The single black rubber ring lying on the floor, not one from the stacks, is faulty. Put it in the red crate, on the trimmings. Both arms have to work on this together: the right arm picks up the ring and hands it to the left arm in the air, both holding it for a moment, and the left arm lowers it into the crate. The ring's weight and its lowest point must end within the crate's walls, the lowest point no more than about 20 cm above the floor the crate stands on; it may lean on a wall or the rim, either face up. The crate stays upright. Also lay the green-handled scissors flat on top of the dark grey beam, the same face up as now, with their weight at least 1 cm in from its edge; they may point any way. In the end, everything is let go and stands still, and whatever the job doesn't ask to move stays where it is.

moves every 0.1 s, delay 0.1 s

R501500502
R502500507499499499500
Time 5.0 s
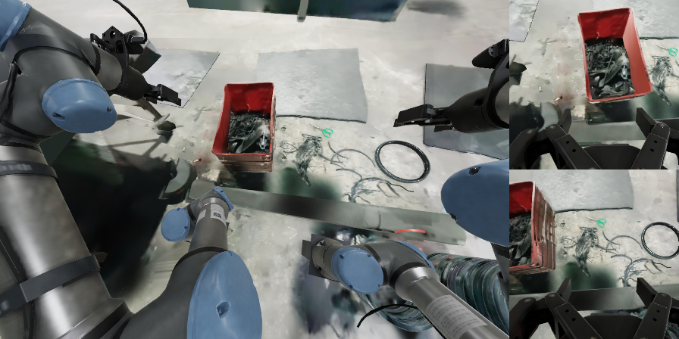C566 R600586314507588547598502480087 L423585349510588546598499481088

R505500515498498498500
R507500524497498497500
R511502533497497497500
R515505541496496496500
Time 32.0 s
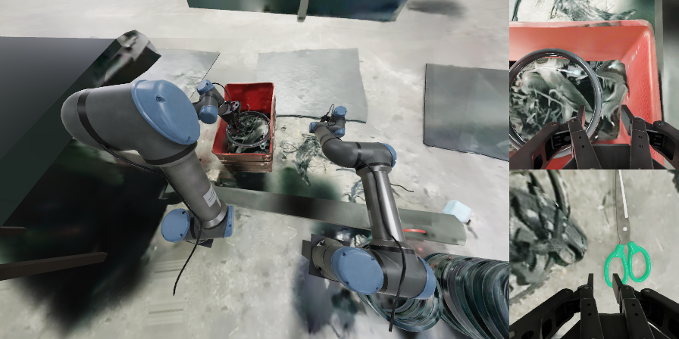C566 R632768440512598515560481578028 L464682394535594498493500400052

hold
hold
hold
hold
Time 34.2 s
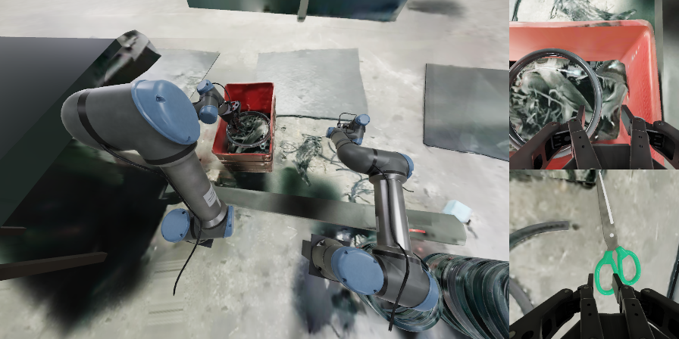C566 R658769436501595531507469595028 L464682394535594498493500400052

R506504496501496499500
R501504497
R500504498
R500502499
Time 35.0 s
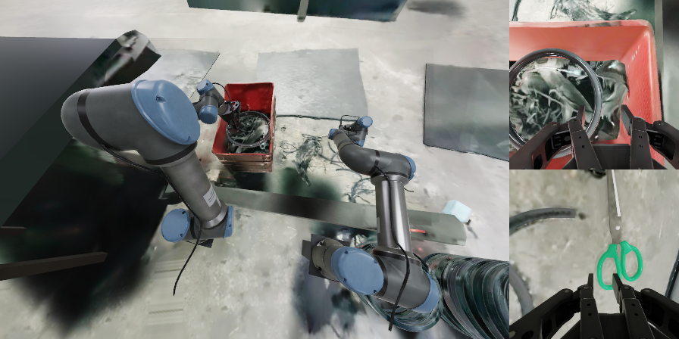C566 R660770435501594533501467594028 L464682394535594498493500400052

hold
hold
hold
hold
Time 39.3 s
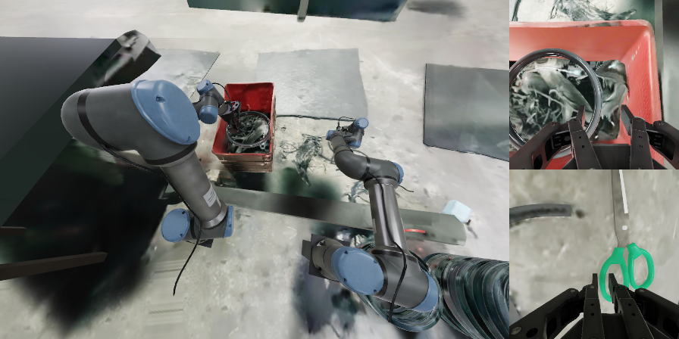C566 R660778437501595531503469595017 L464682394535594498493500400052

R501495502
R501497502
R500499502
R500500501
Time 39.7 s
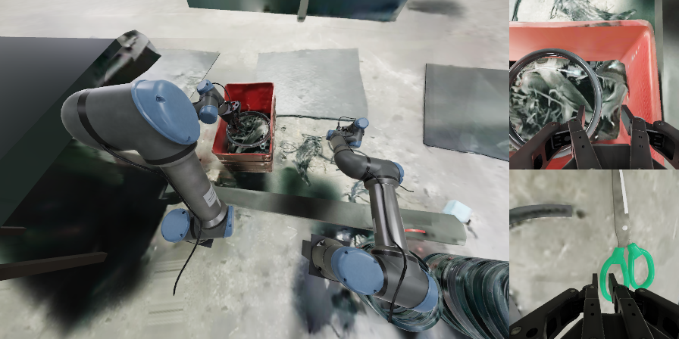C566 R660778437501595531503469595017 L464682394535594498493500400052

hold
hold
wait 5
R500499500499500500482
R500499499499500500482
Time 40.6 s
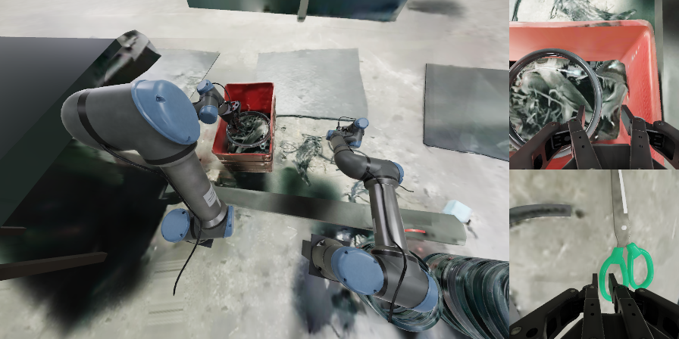C566 R660778437501595531503469595017 L464682394535594498493500400052

R500499500500500500484
R500499500501500500490
R500491500500502500490
R500483498499504500490
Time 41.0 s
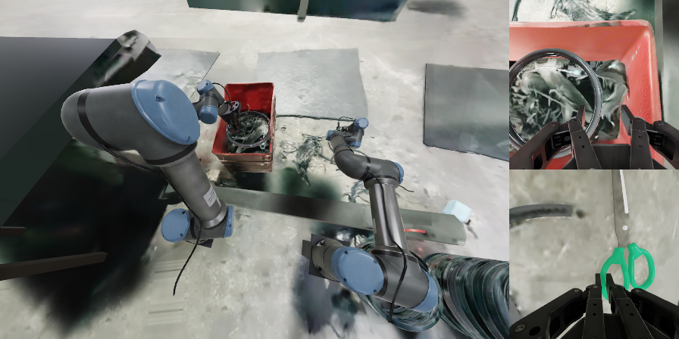C566 R660778437501595531503469595010 L464682394535594498493500400052

R500468496500507500490
R500458496501509500490
R500452482501509500490
R499453471500507500490
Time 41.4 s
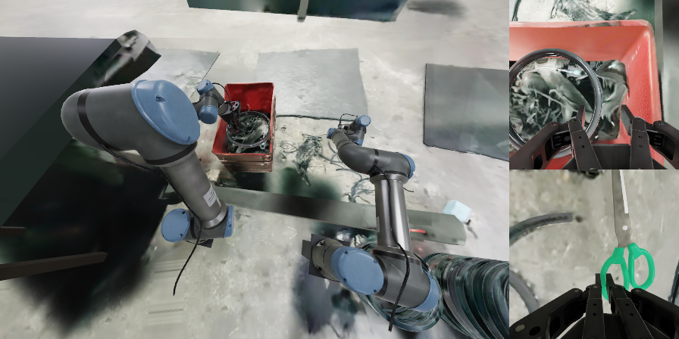C566 R660768434504595530512470595010 L464682394535594498493500400052

R498454457500504500490
R499456453501503500490
R499458449501503500490
R499458450501503500490
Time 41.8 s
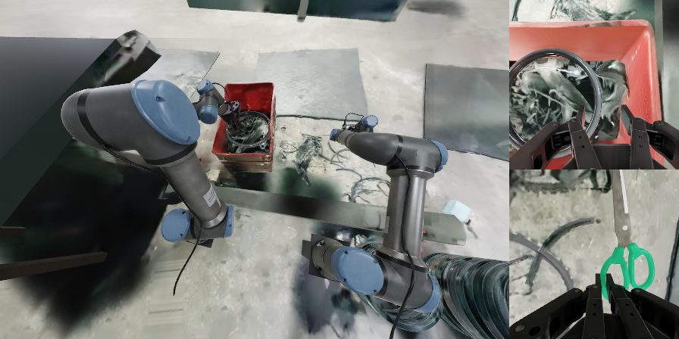C566 R658754418505595530517470594010 L464682394535594498493500400052

R499459450500503499490
R498459449501503499490
R498459449501503500490
R499459449501503500490
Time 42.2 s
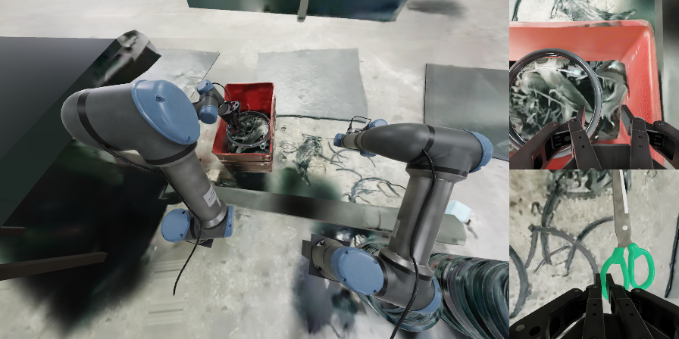C566 R656740399507595530520470593010 L464682394535594498493500400052

R499460449500503500490
R498460449
R498460449500503500490
R498460449
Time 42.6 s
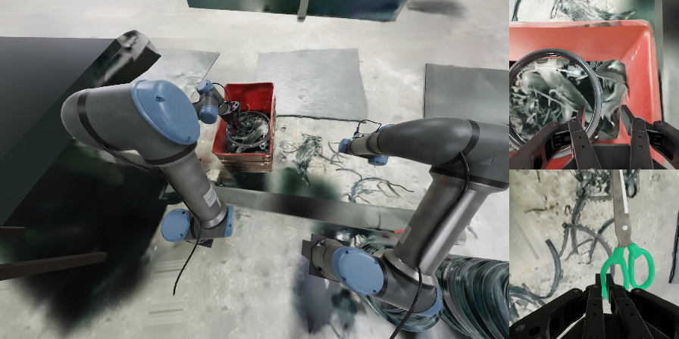C566 R655726379508595529523470593010 L464682394535594498493500400052

R498460449501503500490
R499460449501503500490
R500474468
R501488488
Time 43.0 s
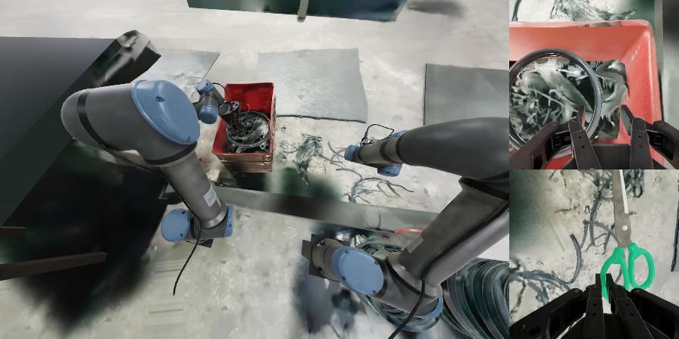C566 R654713360509595529526470592010 L464682394535594498493500400052

R501498502
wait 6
R501504496
R505514485
R510530468
R514545451499501500490
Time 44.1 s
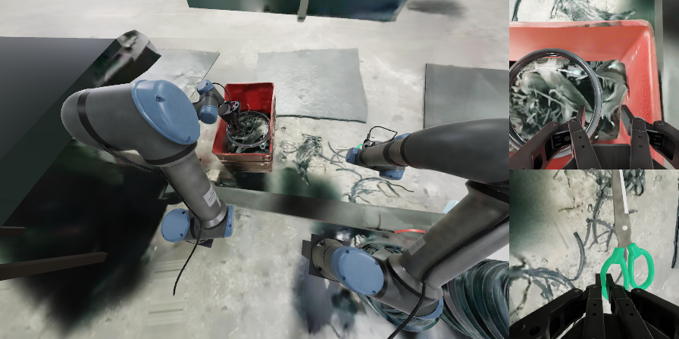C566 R655714356509595530527469591009 L464682394535594498493500400052

R514555435
R512558421499502500490
R507557410
R500552403500502500490
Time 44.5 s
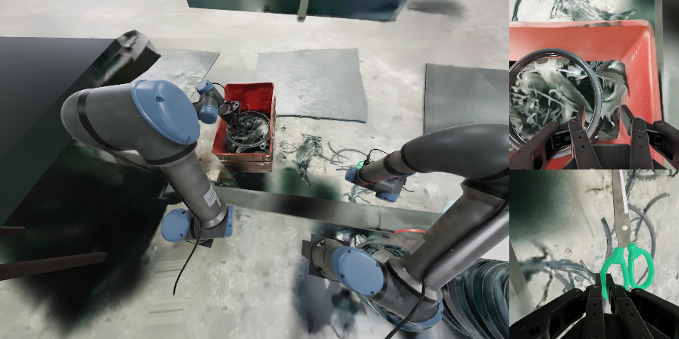C566 R659736328510595529529469591009 L464682394535594498493500400052

R493545400
R486535401500502500490
R482524407
R478515416500502500490
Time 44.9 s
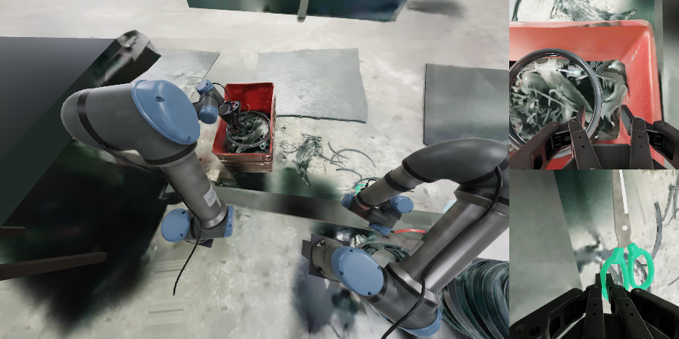C566 R656748296510595529530469590009 L464682394535594498493500400052

R478507428
R479502442500502500490
R483499457
R488499474
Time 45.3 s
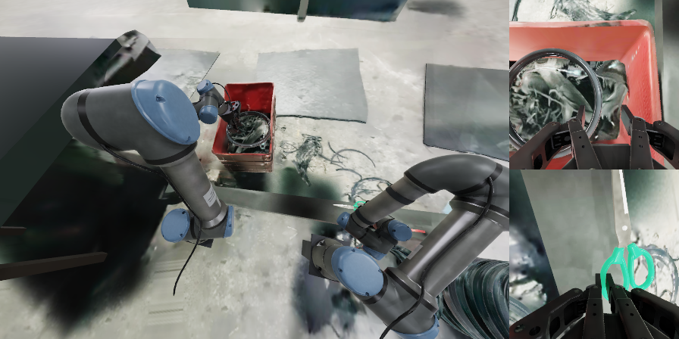C566 R648751271511595529532469589009 L464682394535594498493500400052

R494499488
R498500496
hold
hold
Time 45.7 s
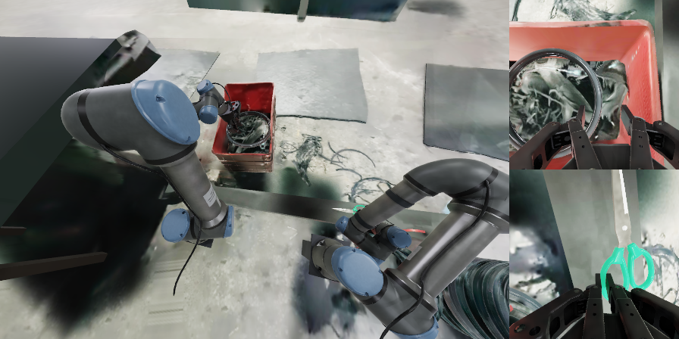C566 R646751267511595529532469589009 L464682394535594498493500400052

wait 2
R500508500
R500522500
R500528500
R500518500
R500506500
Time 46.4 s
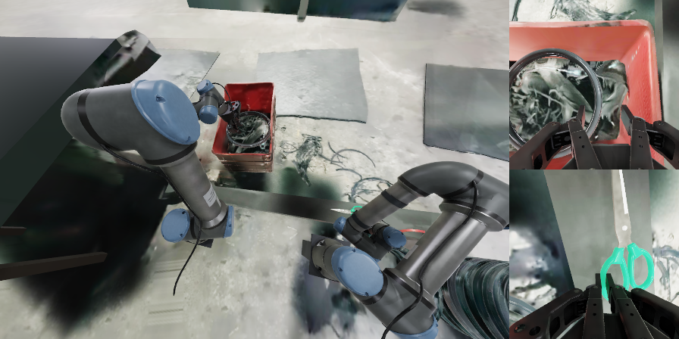C566 R646757267511595529532469589009 L464682394535594498493500400052

hold
hold
hold
R501499501500500500519
R500499501500500500519
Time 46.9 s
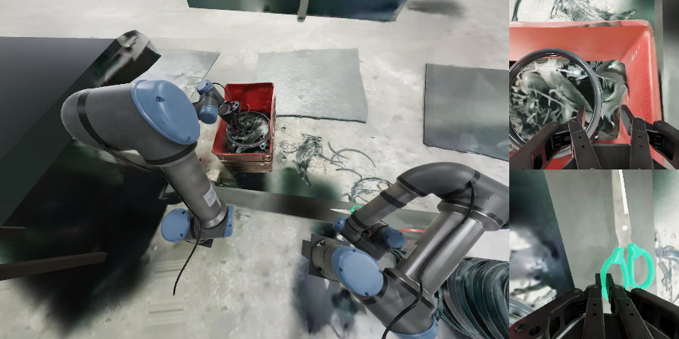C566 R646758266511595529532469589009 L464682394535594498493500400052

R500499500500500500519
R500499500500500500509
R499495498
R499491497
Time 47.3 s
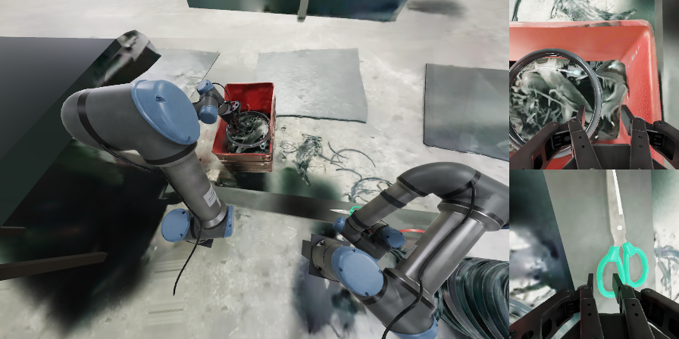C566 R646758267511595529532469589028 L464682394535594498493500400052

R498479495
R499484496
R500490498
hold
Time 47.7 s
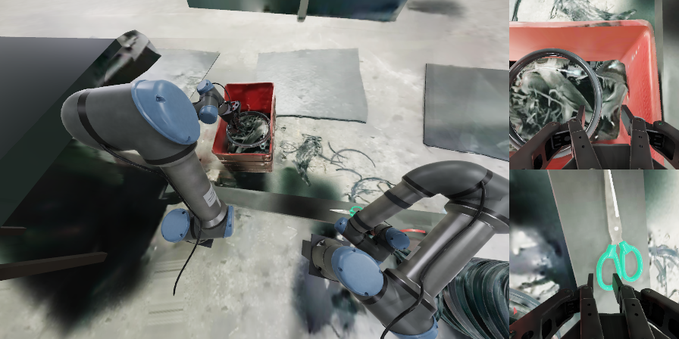C566 R645753265511595529532469589028 L464682394535594498493500400052

hold
hold
hold
R505478511
R509457522
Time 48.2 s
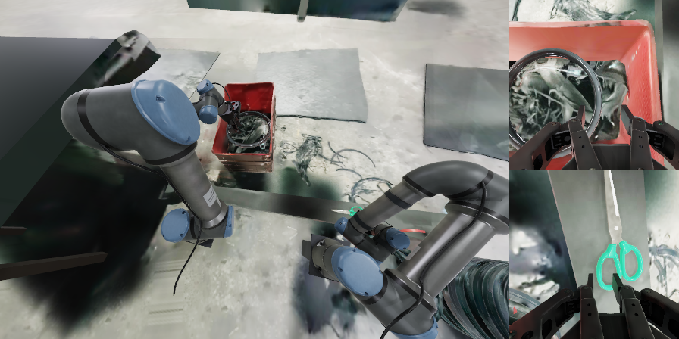C566 R645752265511595529532469589028 L464682394535594498493500400052

R512441530
R512442529
R508463518
R503484508
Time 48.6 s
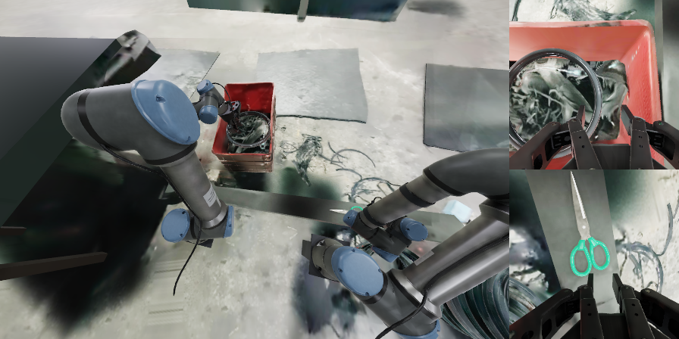C566 R650731276511595529532469589028 L464682394535594498493500400052

R499501499
hold
hold
hold
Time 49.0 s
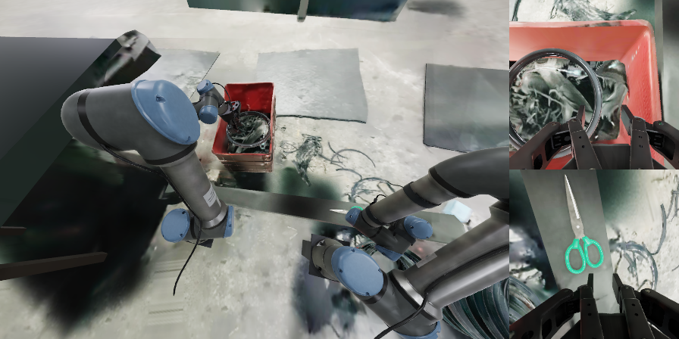C566 R650731276511595529532469589028 L464682394535594498493500400052

hold
hold
hold
hold
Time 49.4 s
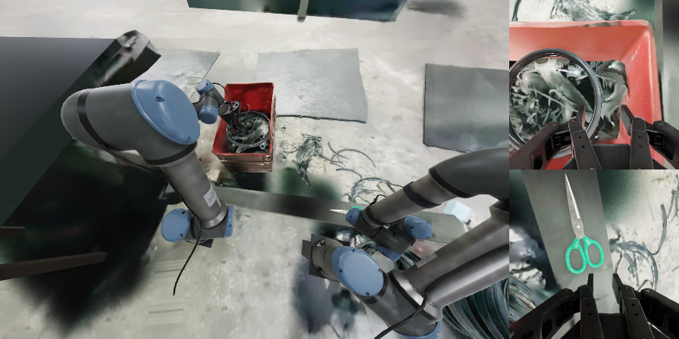C566 R650731276511595529532469589028 L464682394535594498493500400052

hold
hold
hold
hold
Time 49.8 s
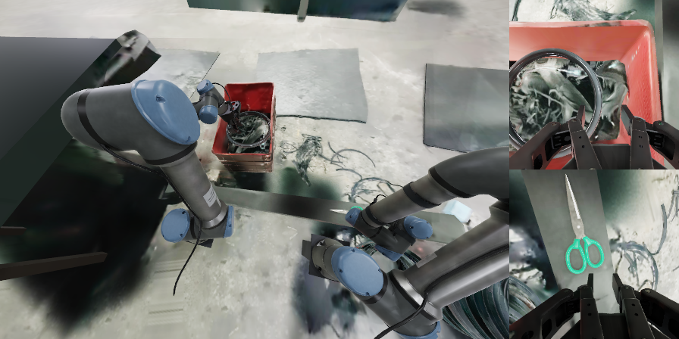C566 R650731276511595529532469589028 L464682394535594498493500400052

done
